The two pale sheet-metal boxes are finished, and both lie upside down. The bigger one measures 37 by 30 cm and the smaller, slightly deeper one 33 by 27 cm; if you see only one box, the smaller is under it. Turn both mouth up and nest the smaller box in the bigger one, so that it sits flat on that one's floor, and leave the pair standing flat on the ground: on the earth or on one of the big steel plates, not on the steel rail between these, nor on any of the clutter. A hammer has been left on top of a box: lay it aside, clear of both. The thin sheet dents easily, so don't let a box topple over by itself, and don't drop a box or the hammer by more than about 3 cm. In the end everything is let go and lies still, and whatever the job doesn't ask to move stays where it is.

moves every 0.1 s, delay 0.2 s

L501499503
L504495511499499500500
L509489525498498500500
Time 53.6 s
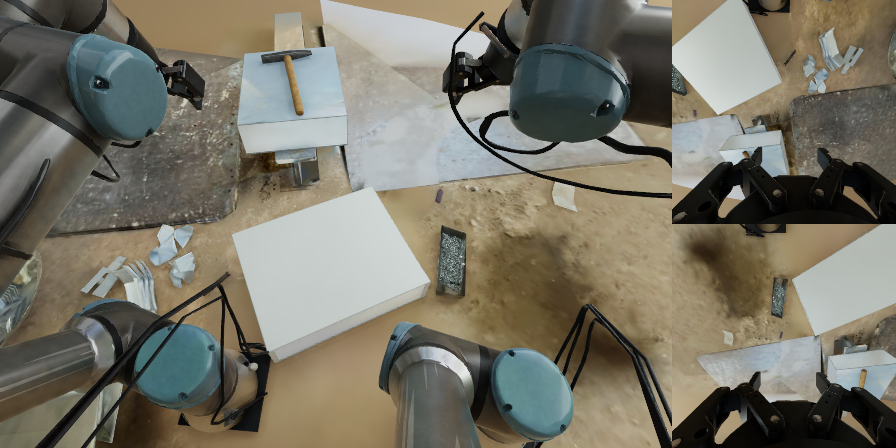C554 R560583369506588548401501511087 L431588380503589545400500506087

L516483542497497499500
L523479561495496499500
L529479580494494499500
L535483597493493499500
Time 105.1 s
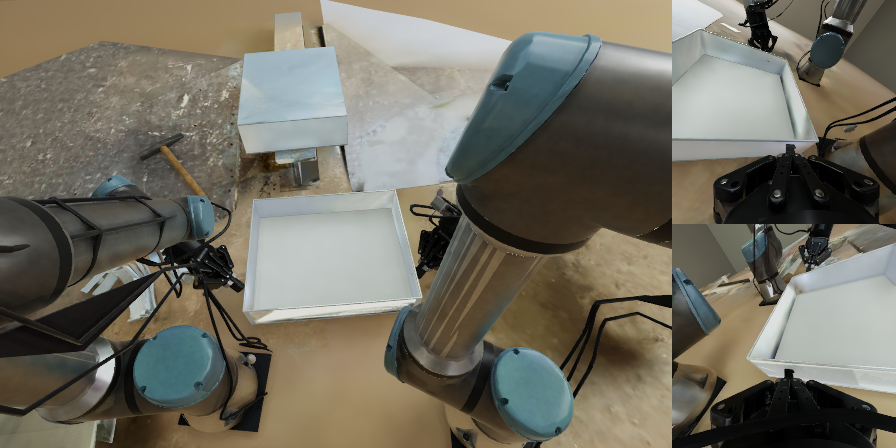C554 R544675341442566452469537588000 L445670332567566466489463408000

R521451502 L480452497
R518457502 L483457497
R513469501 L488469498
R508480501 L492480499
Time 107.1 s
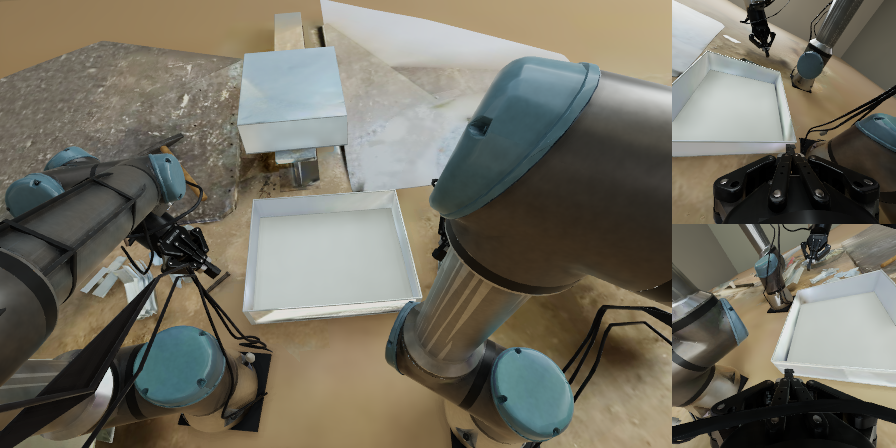C554 R551658341442566452469536588000 L438653332567566466489464407000

L493501559513496503500
L491500576516494504500
L489498591520493504500
L487495605523492504500
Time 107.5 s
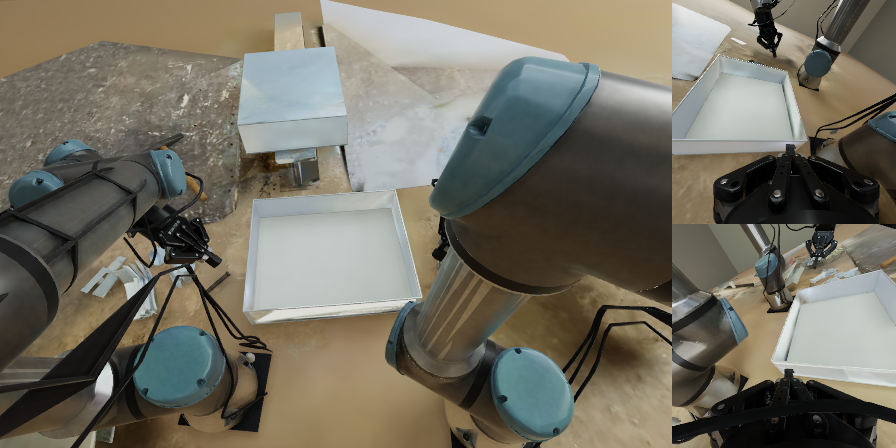C554 R551658341442566452469536588000 L437653340566570473492470405000

L486491616526491504500
L486486624528491504500
L486481629530490503500
L486476631531490502500
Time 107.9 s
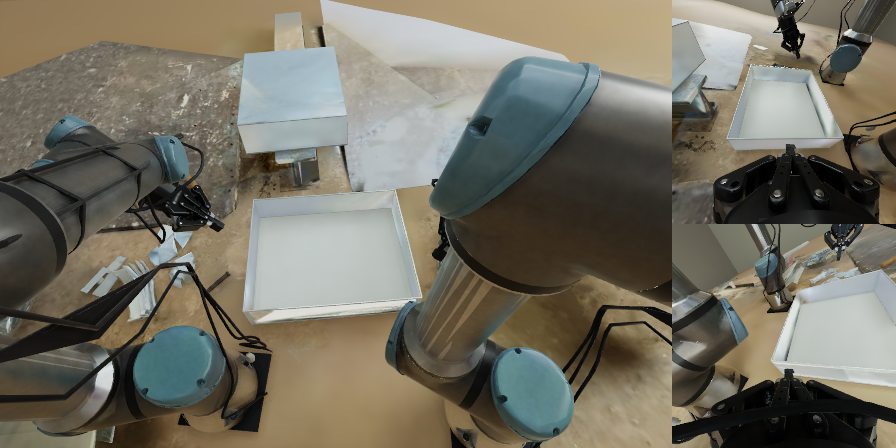C554 R551658341442566452469536588000 L434652364565575490499488401000

L490480600524492501500
L491477599524493501500
L492474598525493500500
L492469603528493500500
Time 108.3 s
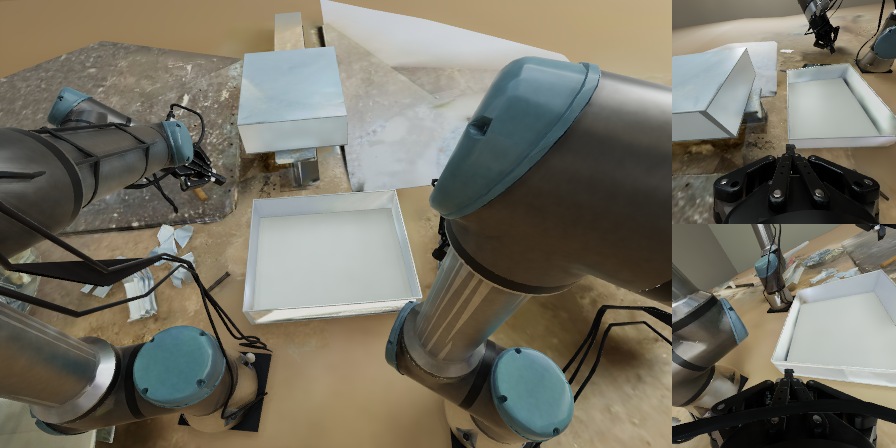C554 R551658341442566452469536588000 L431648394563576514507512401000

L493465604530493499500
L494462600530493498500
L496462592529494497500
L497463582527495497500
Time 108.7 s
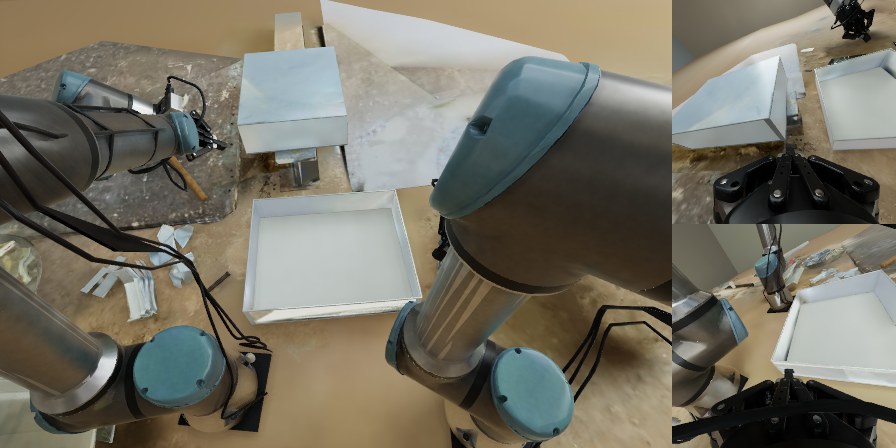C554 R551658341442566452469536588000 L430641418562571534513534407000

L498465571525496497500
L499469559522497497500
L500474547519498497500
L501479536515498498500
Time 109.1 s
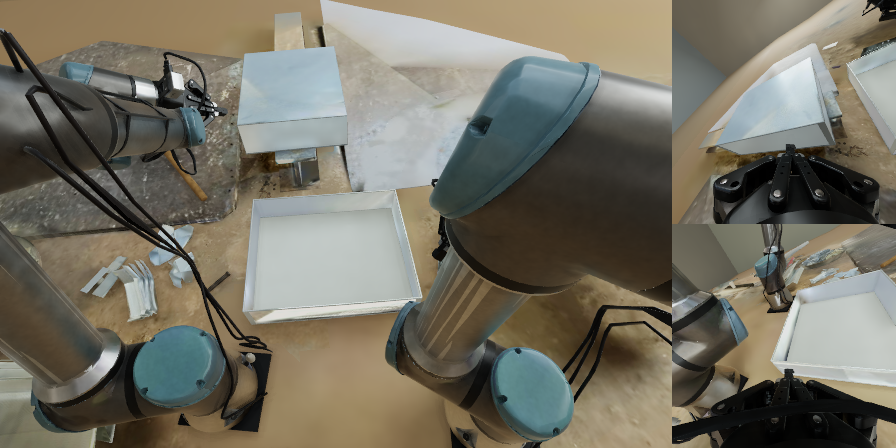C554 R551658341442566452469536588000 L429632439562559552518554418000

L501485525511499498500
L501491516507499499500
L501495509504500499500
L501498505
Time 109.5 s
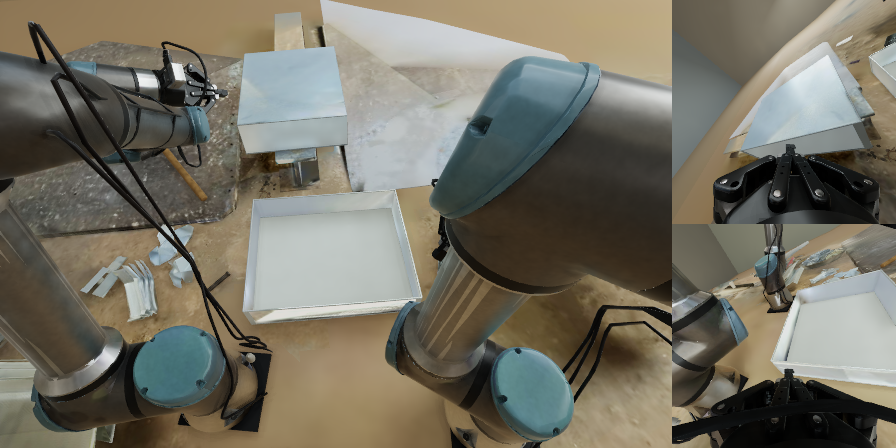C554 R551658341442566452469536588000 L429626448562550561520564426000

L501500502
hold
hold
hold
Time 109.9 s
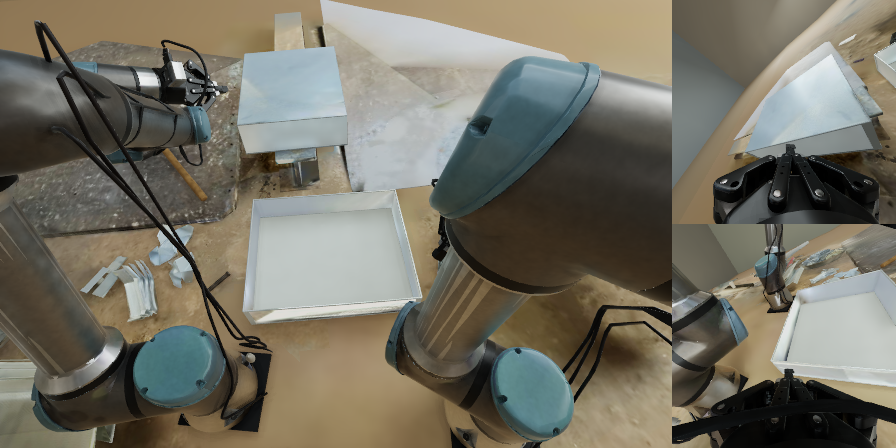C554 R551658341442566452469536588000 L429625450562548562520566428000

hold
R500501504501500499500
R501504514503502498500
R502508530506504496500
R503512550511506494500
R503514572515508492500
R501514593520510492500
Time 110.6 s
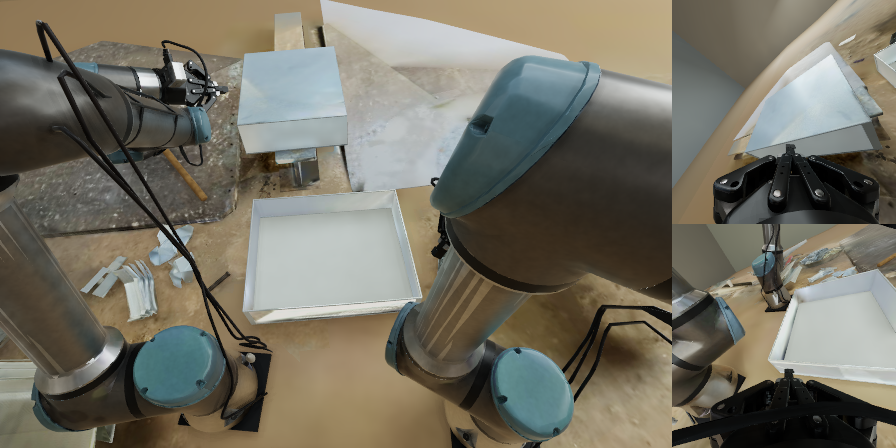C554 R552659344443568455471535589000 L429625450562548562521566428000

R498512612524512492500
R494507629528514493500
R494503603523511495500
R489496612525511496500
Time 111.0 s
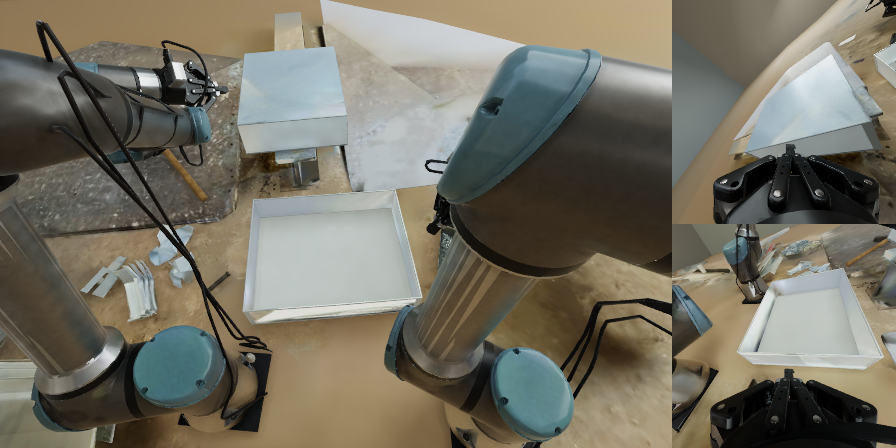C554 R552662364445578470481523595000 L429625450562548562521566428000

R482487619528511498500
R473478632532511501500
R476479606526508502500
R468470609528508504500
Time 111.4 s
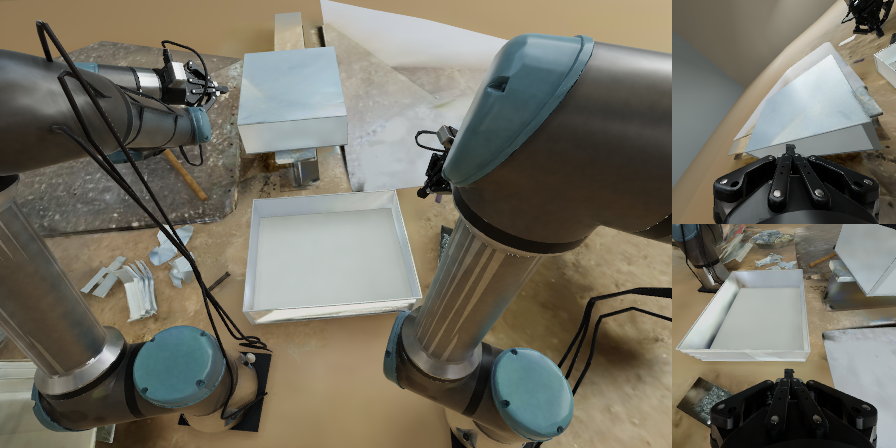C554 R550662392446584493491502600000 L429625450562548562521566428000

R460461608529506507500
R449451611532505509500
R457459587525503508500
R451453581526502510500
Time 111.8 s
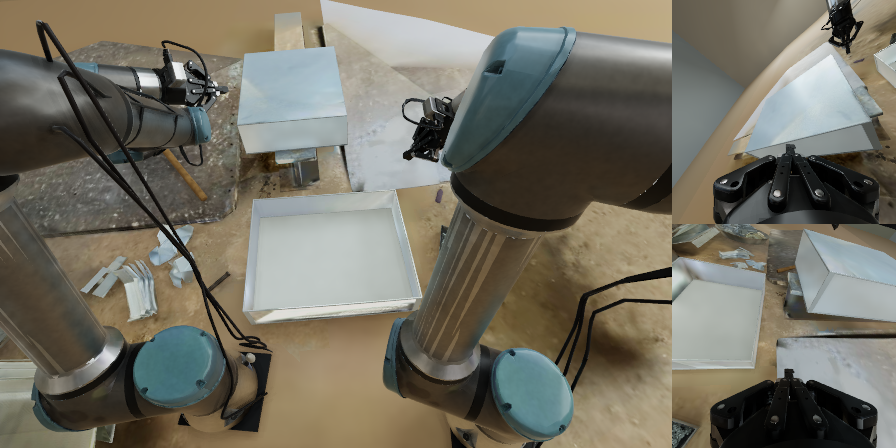C554 R544656420445582517498478598000 L429625450562548562521566428000

R446449573525500511500
R440444568526498513500
R437442560526497514500
R438444549524496514500
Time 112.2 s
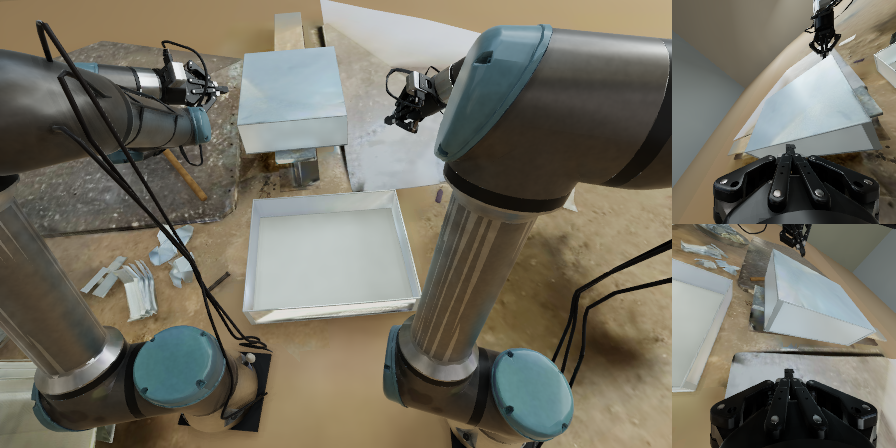C554 R532645441440571536503457590000 L429625450562548562521566428000

R444450537521495512500
R453459526517495510500
R465470517512496507500
R477480510507497505500
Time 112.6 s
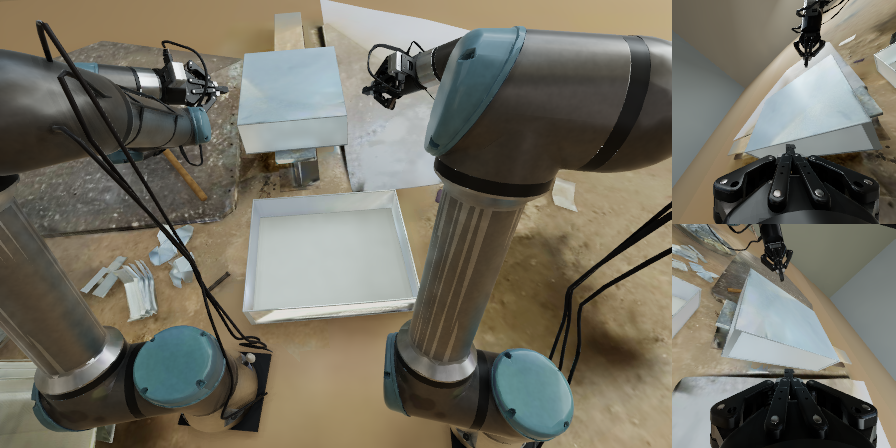C554 R518632454432556547506440580000 L429625450562548562521566428000

R486489505504498503500
R493494503
R496497501
R498498501
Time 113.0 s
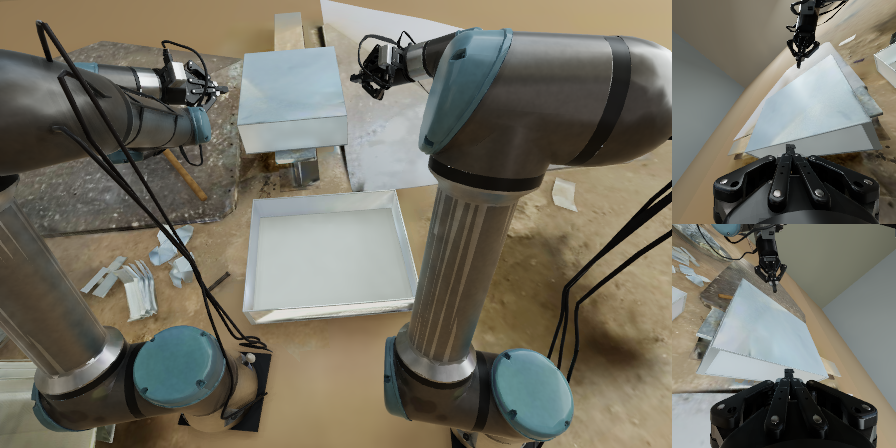C554 R512626457428549549507435575000 L429625450562548562521566428000

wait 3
R499506500 L501506500
R498512500 L502512501
R498517500 L503517501
R497522499 L504523501
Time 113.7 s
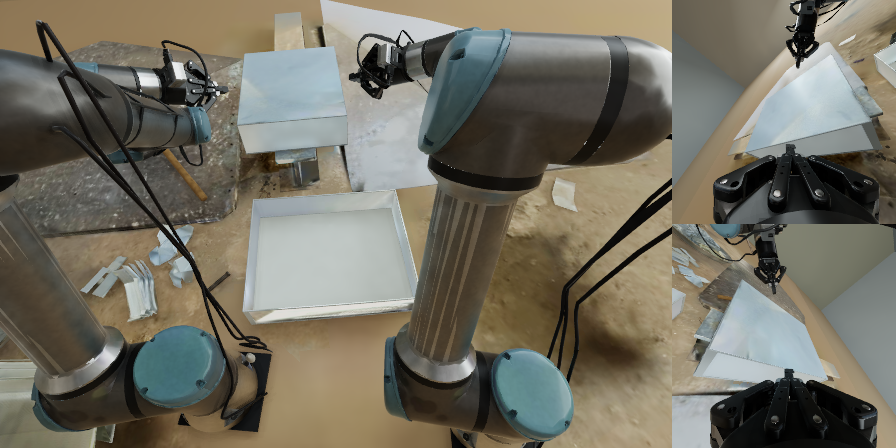C554 R511625458427548549507434575000 L429625450562548562521566428000

R497520499 L504521501
R497521499 L504522500
R498521498 L504522500
R498522498 L504522500
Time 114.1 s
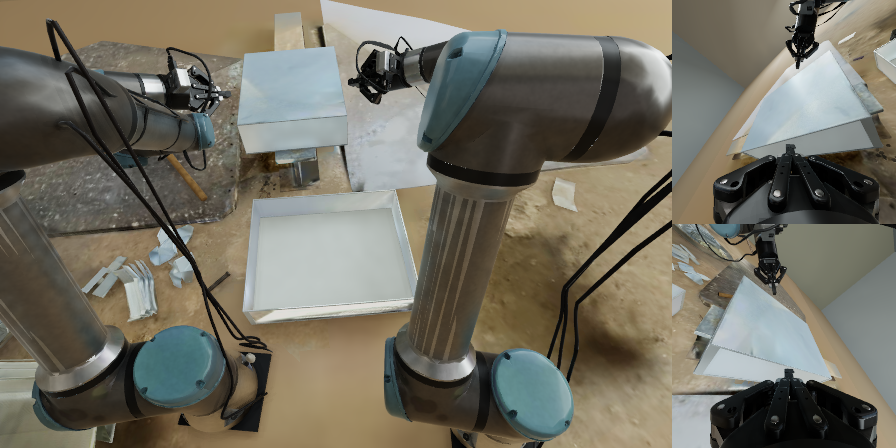C554 R510629458427548549507434575000 L430629450562548562520567428000

R498522498 L504522500
R498521499 L504521500
R498519499 L503520500
R498518499 L503518500
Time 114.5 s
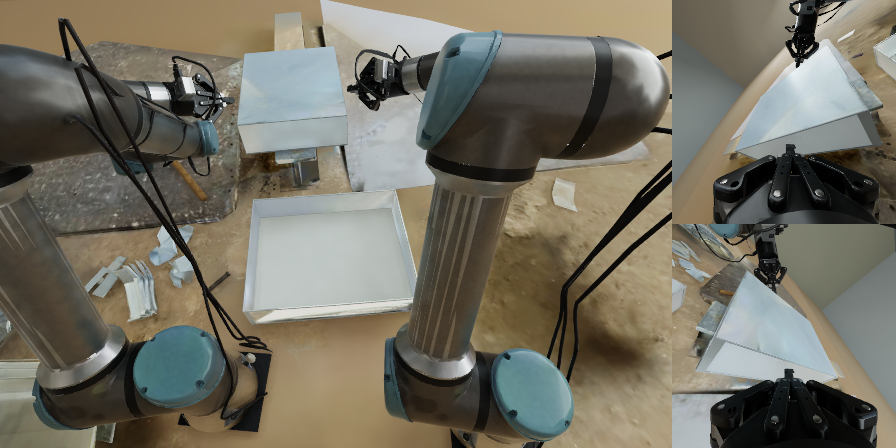C554 R510634458427548549507434575000 L431634450562548562520567428000

R498516499 L503517500
R498515499 L503515500
R498513499 L502514500
R499512499 L502513500
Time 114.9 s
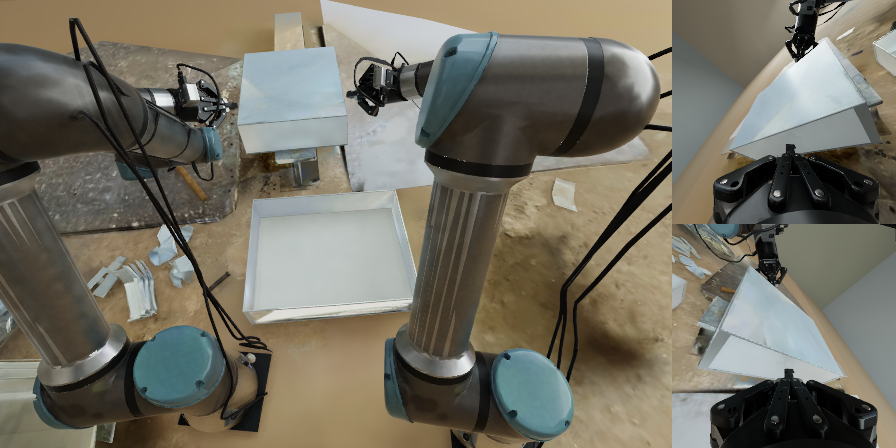C554 R509638458427548549507434575000 L432638450562548562520567428000

R499511499 L502512500
R499510499500501500500 L502511500
R499508499 L501508500
R499508499 L501508500
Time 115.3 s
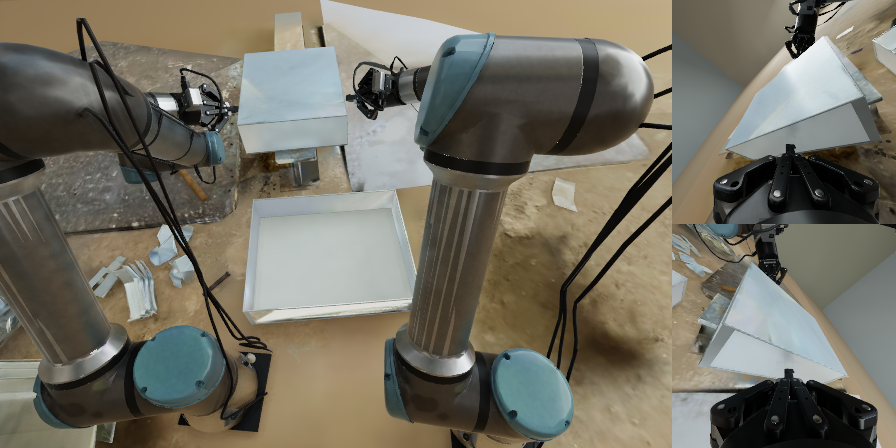C554 R509641457427548549507434575000 L432641450562548562520567428000

R499507499 L501507500
R500507499 L501507500
R500507499 L501507500
R500507499 L501507500
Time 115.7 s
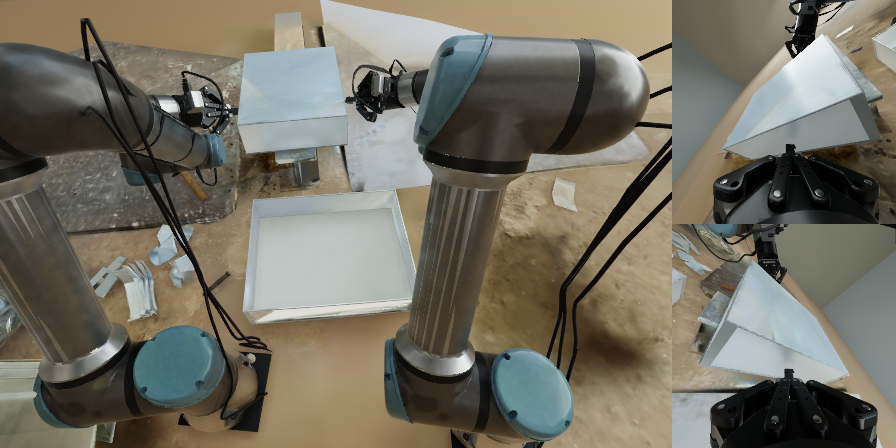C554 R508642457428548550508434574000 L433642450562548562520567428000

R500506499 L501507500
R499506499 L501507500
R499506499 L501507500
R499506499 L501506500
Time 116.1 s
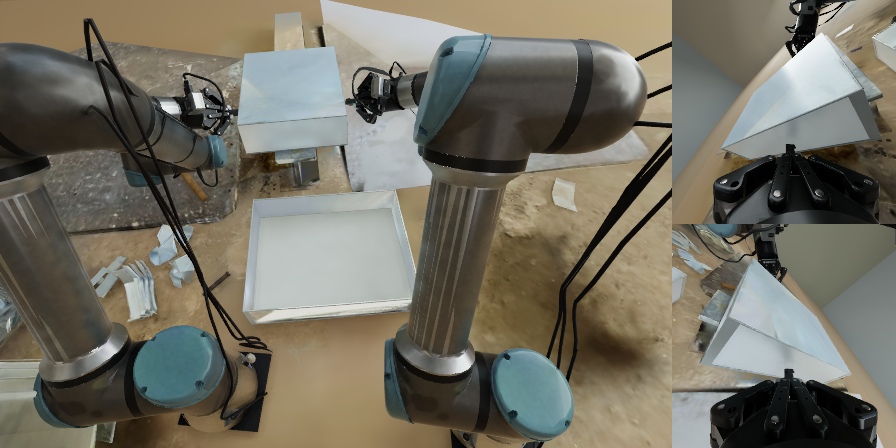C554 R508643457428548550508434574000 L433643451562548562520567428000

R500506499 L501506500
R500506499 L501506500
R500506499 L501506500
R500506499 L501506500
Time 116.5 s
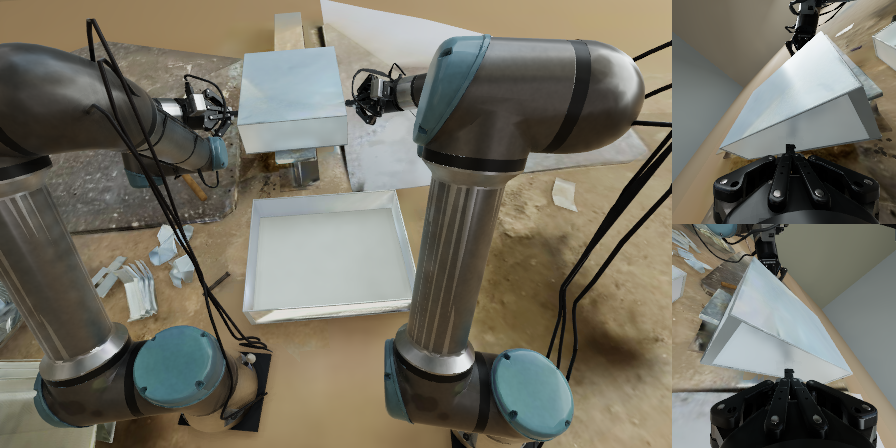C554 R508644457428548550508434574000 L433644451562548562520567428000

R500506499 L501506499
R500505499 L500506499
R500504499 L500505499
R500503499 L500504500
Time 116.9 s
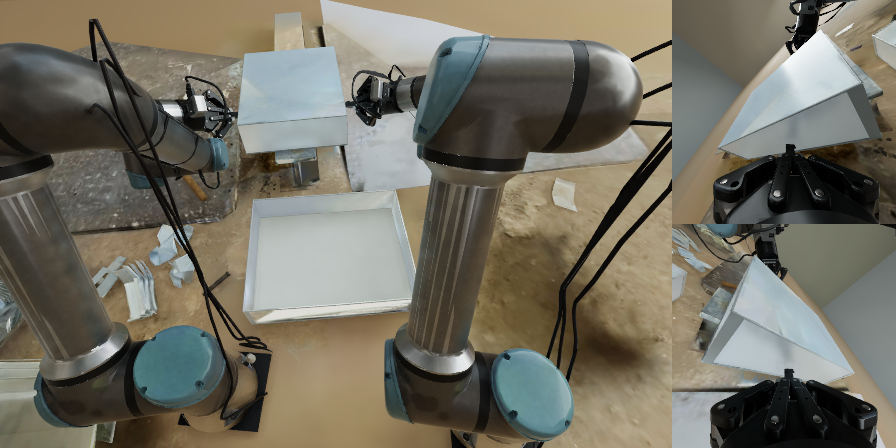C554 R508645457428548550508434574000 L433645451562548562520567428000

R500502499 L500503500
L500502500
hold
hold
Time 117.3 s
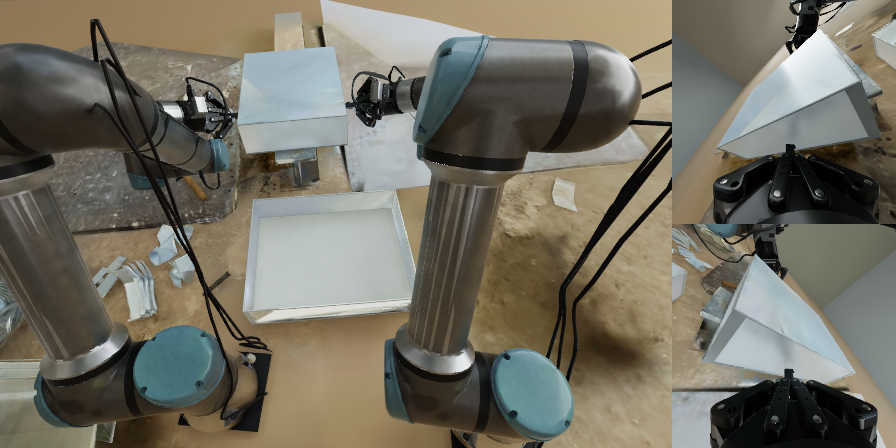C554 R508646457428548550508434574000 L433646451562548562520567428000

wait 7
R499499500 L501500500
R498499500
R497499500 L502500500
R497499500 L503500500
R497499500 L503500500
R497499500 L503500500
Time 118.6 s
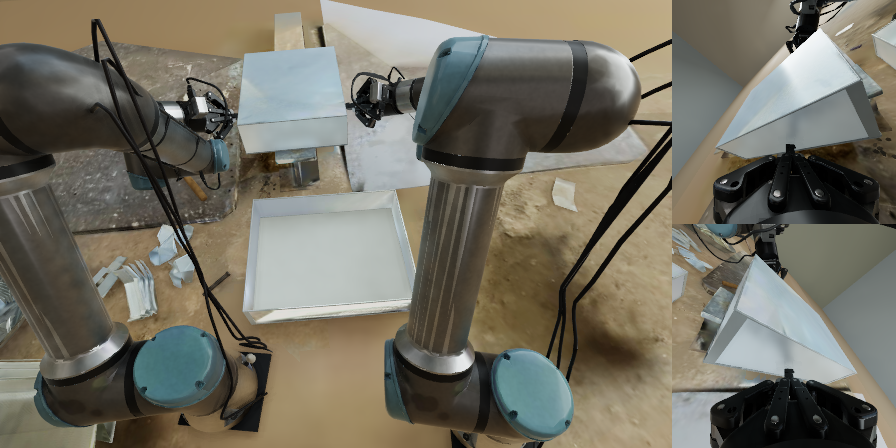C554 R508646457428548550508434575000 L434646451562548562521566428000

R497499500 L503500500
R497500500 L503500500
R497500500 L503499500
R497500500 L503499500
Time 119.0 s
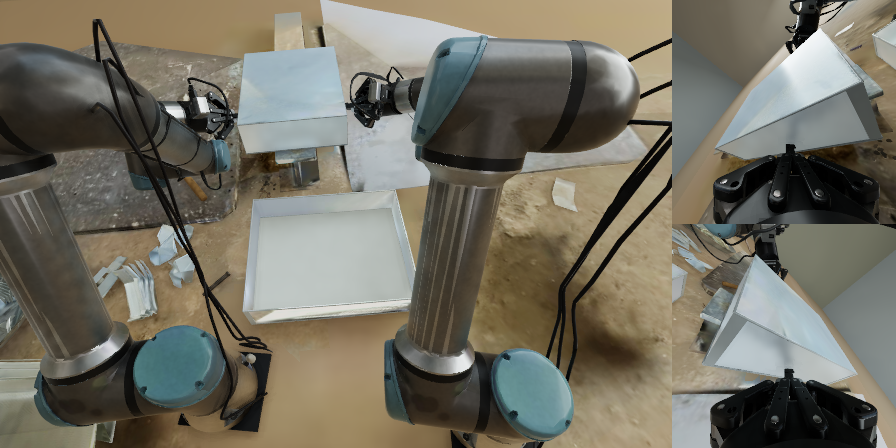C554 R507646457428548550508434575000 L434646451562548562521566428000

R497500500 L503499500
R497500500 L503499500
R497500501 L503499500
R497500501 L504499500
